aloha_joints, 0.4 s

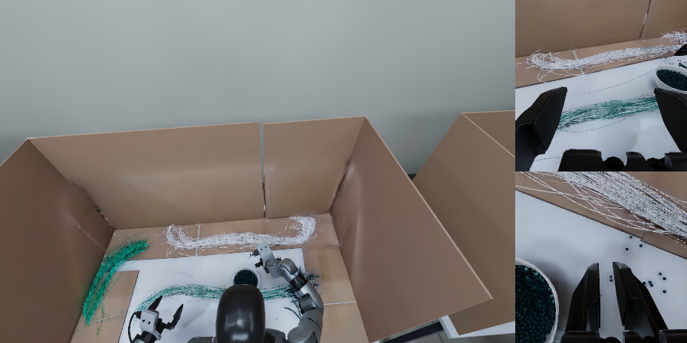R joints -58 -28 25 2 72 68 -30, 351 -48 66, 55 28 -78, 43 -90 -2, 12. L joints 11 19 78 -40 -23 49 -82, 156 288 179, 91 -33 -26, -33 -94 4, 82. Camera -67 -36 1089, 68 0 -73, -2 -100 -2
[0.197, 0.325, 1.357, -0.694, -0.402, 0.859, -1.429, 1.00, -1.004, -0.483, 0.445, 0.040, 1.249, 1.193, -0.529, 0.14]

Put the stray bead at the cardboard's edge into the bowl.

[0.197, 0.325, 1.357, -0.694, -0.402, 0.859, -1.429, 1.00, -1.020, -0.434, 0.447, 0.233, 1.150, 1.068, -0.527, 0.14]
